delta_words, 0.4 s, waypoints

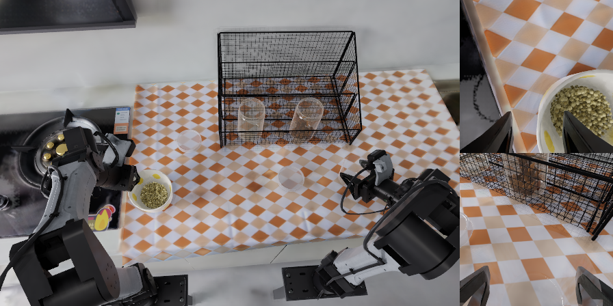R 358 758 352, -48 45 75, 84 -1 54, 73. L -282 744 321, 17 93 33, 97 -11 -20, 45. Camera 827, 0 88 47, 100 0 0

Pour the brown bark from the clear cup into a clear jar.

R left 9 down 9 near 3 tipaway 4 ccw 1 tipleft 2 close 40 L right 3 down 21 near 6 tipnear 1 close 1
